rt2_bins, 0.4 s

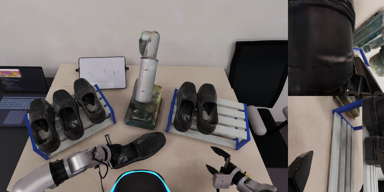R 223 -291 131, 75 51 -42, 52 -7 85, 86. L 261 81 148, 46 -47 -75, 87 39 29, 7. Camera 1 3 837, 61 -3 -79, -2 -100 2

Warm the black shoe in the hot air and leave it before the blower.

0 128 128 128 128 128 128 0 117 128 95 96 153 140 255
